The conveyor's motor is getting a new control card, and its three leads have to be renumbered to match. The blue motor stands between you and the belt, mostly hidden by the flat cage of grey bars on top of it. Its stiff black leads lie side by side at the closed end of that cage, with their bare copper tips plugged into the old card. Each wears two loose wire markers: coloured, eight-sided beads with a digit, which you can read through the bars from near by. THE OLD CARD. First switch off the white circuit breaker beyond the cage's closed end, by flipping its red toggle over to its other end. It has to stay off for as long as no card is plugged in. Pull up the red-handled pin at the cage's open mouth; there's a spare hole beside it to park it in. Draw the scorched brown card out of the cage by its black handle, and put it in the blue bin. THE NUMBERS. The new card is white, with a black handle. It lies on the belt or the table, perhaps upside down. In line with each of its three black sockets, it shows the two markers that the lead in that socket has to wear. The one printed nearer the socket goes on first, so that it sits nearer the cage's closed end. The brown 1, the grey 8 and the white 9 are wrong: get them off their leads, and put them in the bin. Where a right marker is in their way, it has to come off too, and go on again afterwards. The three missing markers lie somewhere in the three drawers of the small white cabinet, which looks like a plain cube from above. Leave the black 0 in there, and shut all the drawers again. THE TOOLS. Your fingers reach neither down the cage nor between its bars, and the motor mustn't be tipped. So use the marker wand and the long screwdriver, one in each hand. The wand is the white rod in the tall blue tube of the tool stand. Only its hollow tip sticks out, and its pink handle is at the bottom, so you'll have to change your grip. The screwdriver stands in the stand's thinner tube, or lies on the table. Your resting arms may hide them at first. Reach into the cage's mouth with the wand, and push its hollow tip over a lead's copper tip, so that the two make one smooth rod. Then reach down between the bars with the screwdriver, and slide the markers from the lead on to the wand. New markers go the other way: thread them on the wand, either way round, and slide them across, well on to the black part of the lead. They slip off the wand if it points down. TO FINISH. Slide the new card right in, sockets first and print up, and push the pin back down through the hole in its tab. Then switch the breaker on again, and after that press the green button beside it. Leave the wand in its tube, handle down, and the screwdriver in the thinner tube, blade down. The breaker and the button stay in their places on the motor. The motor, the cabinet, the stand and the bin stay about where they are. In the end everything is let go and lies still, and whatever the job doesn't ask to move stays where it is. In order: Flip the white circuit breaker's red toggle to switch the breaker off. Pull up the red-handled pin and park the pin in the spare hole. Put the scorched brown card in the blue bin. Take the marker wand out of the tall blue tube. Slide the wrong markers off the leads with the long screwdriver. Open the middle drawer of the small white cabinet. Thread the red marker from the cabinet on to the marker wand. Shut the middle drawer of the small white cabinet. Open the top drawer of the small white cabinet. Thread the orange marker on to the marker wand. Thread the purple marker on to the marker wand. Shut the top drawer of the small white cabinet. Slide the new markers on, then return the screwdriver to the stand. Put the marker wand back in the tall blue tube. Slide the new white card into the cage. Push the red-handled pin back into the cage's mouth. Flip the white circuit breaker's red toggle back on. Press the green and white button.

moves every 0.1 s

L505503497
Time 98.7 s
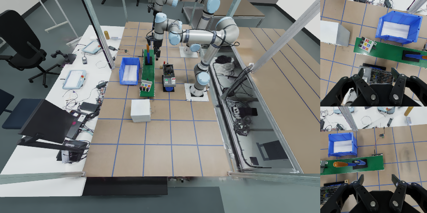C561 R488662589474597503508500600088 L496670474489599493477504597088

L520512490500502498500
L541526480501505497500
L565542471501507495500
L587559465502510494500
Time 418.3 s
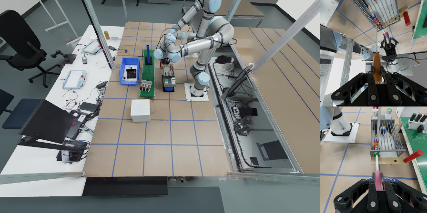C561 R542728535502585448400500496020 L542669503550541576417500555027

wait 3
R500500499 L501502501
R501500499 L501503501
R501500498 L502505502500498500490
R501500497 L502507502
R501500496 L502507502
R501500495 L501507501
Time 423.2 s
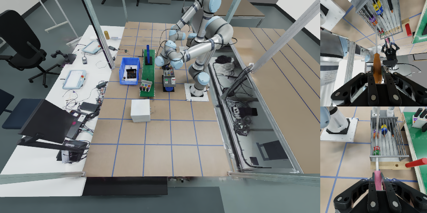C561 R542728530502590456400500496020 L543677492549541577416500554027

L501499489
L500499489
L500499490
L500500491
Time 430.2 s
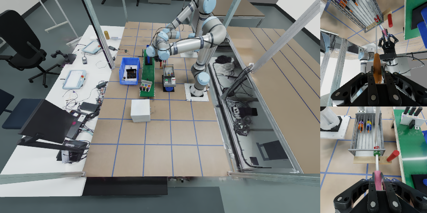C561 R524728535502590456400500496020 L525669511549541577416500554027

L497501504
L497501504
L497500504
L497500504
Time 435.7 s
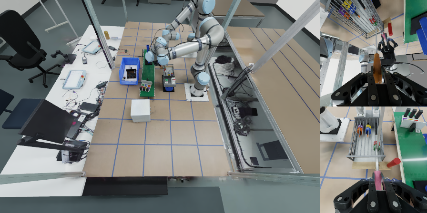C561 R524728529502590456400500496020 L524677505549541577416500554027

L502498482
L501499482
L501499482
L501499482
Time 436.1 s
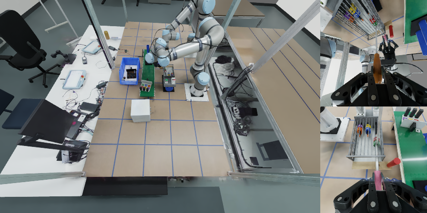C561 R524728529502590456400500496020 L524677501549541577416500554027

L501498482
L501498482
L501498482
L501498482
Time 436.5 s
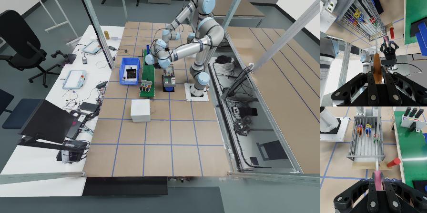C561 R524728529502590456400500496020 L524677496549541577416500554027

L501498482
L501498483
L501498487
L501499488
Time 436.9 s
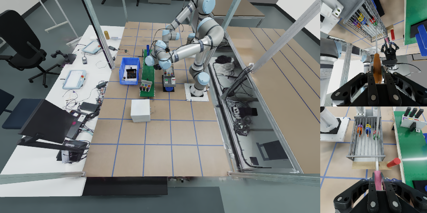C561 R524728529502590456400500496020 L524677492549541577416500554027

L501499488
L501499489
L501499489
L500499490
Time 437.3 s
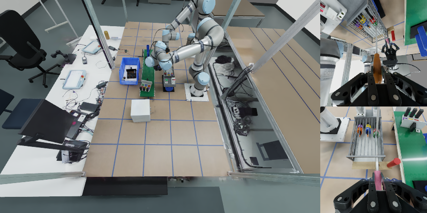C561 R524728529502590456400500496020 L524677490549541577416500554027

L500498490
L500498491
L500499492
L500499492
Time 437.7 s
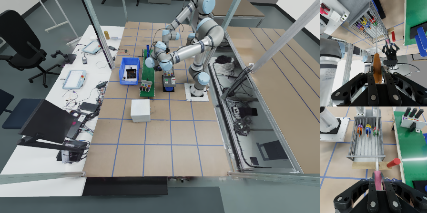C561 R524728529502590456400500496020 L525677487549541577416500554027

L500499493
L500499494
L500499494
L500499495
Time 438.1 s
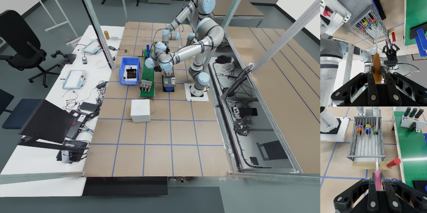C561 R524728529502590456400500496020 L525677486549541577416500554027

L500499496
L500499496
L500499496
L500499496
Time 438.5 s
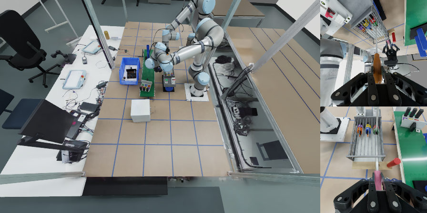C561 R524728529502590456400500496020 L525677485549541577416500554027

L500499496
L500499496
L500499496
L500499496
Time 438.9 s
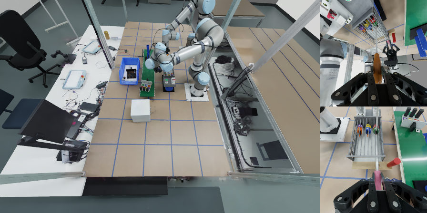C561 R524728529502590456400500496020 L525677484549541577416500554027

L500499496
L500499496
L500499497
hold
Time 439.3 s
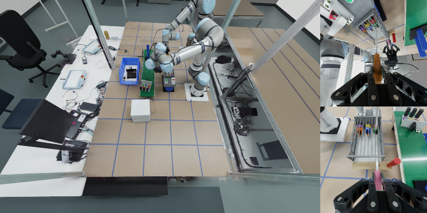C561 R524728529502590456400500496020 L525676483549541577416500554027

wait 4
L500497503
L499495505
R500500502 L500489506
R500500505 L500484507
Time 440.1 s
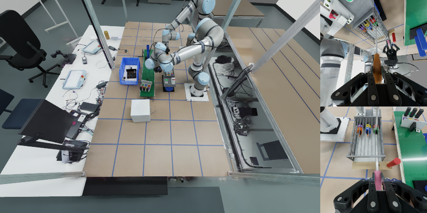C561 R524728530502590456400500496020 L525675483549541577416500554027

R500500507 L500481506
R500499509 L500478505
R500499509 L500476504
R500499508 L500475504
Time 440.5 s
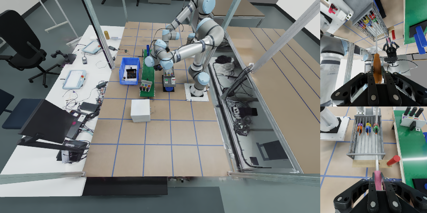C561 R524728531502590456400500496020 L524670484549541577416500554027

R500499508 L500474504
R500499506 L501479503
R500499509 L499482504
R499499512 L498484505500499501490
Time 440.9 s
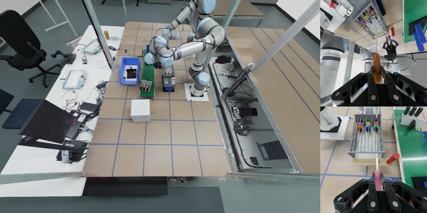C561 R524728533502590456400500496020 L524665485549541577416500554027

R499500516 L495486507500498501490
R499500519 L493487510500497501490
R499500521 L490489512500495500490
R499500521 L487490514500495500490
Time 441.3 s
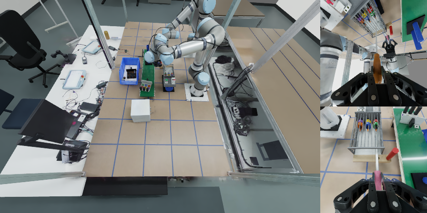C561 R523728537502590456400500496020 L523663486548541578415500552027

R499500522 L485491516500494500490
R499500522 L484491517500494500490
R499500522 L483492517500494500490
R500500522 L483492517499494500490
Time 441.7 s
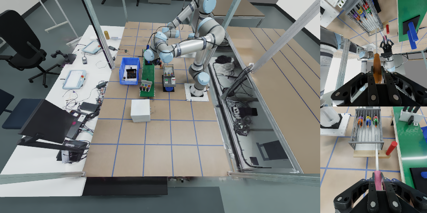C561 R523728543502590456400500496020 L519660490543541580412500548027

R500499522 L483492517500494500490
R500499522 L482492517500494500490
R499499522 L482492517500493500490
R499500522499500500490 L482493517500493500490
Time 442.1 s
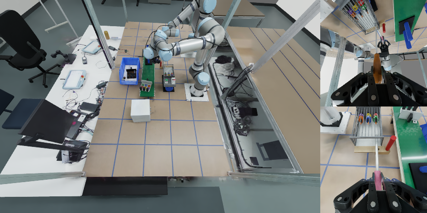C561 R523728548502590456400500496020 L515658494539541582410500543027

R499500522 L482493517500493500490
R499500521 L483493516500494500490
R500500517 L487494513500495500490
R500500516 L488494512500496500490
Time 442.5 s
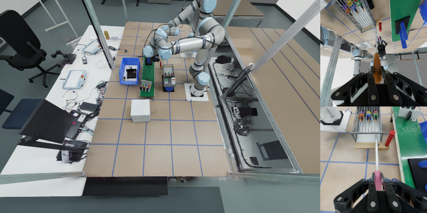C561 R523728553502590456400500496020 L511656498535541584408500538027

R500500514 L489495512500496500490
R500500514 L489495511500496500490
R499500514 L491497509500497500490
R499500513 L494498506
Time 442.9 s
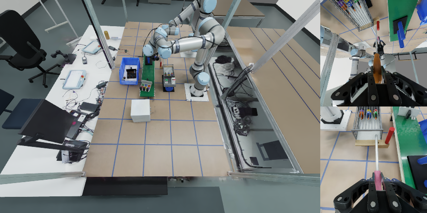C561 R523729556502590456400500496020 L509655500533541585407500536027

R499500512 L496499504
R500500511 L498500502
R500499510
R500499509
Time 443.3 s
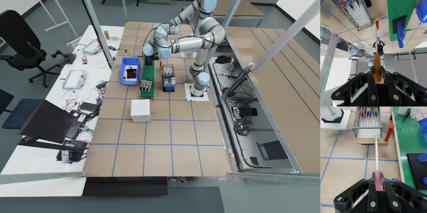C561 R523729559502590456400500496020 L508655501532541585406500535027

R500499509
R500499508
R500500507499500500490
R500500506
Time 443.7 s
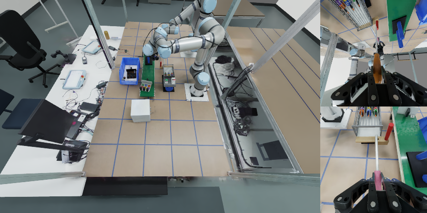C561 R522729561502590456400500496020 L508655501532541585406500535027

R500500505
R500500505
R500499504
R500499504
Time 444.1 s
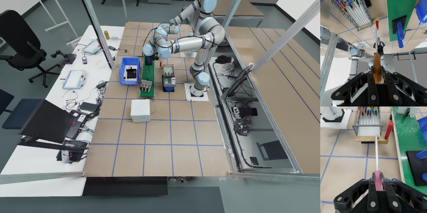C561 R522729562502589455400500496020 L508655501532541585406500535027

R500499504
R500500504
R500500504
R500500504
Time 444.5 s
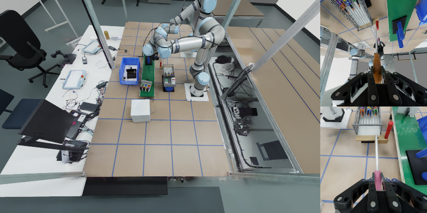C561 R522729563502589455400500496020 L508655501532541585406500535027

R500500504
R500499504
R500499504
R500499504
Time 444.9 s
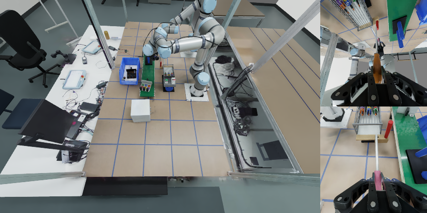C561 R522729564502589455400500496020 L508655501532541585406500535027

R500499503
hold
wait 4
L490497505
L467492520499500501490
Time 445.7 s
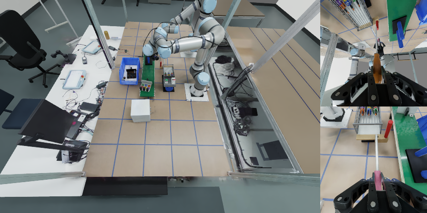C561 R522729565502589455400500496020 L507655501532541585406500535027

L436486542498500501490
L409481570
L422484563
L417484580
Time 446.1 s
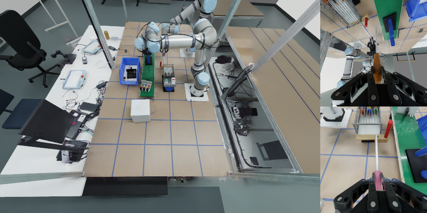C561 R522728565502589455400500496020 L490651513531543585406500535027

L425486586501500500490
L437489580
L456492561
L473495540
